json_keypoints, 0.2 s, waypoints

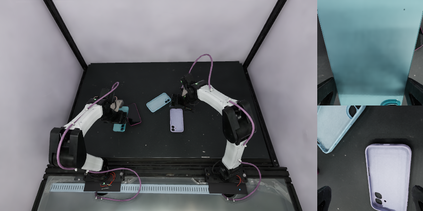R 344 -81 88, 9 40 -91, -8 -91 -41, 93. L 271 246 72, 17 -21 -96, -15 -97 18, 71. Camera -156 -1 940, 52 3 -86, 1 -100 -3
{"right": {"points": [332.5, -128.6, 197.8, 348.1, -29.1, 111.4, 339.0, -132.0, 65.3]}, "left": {"points": [250.4, 270.6, 187.8, 263.9, 201.4, 80.5, 277.9, 290.1, 63.9]}}

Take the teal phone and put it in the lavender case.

{"right": {"points": [340.2, -145.9, 210.7, 361.4, -26.3, 157.2, 365.0, -113.3, 84.5]}, "left": {"points": [257.6, 257.4, 202.4, 294.1, 182.4, 112.6, 303.8, 227.5, 92.8]}}
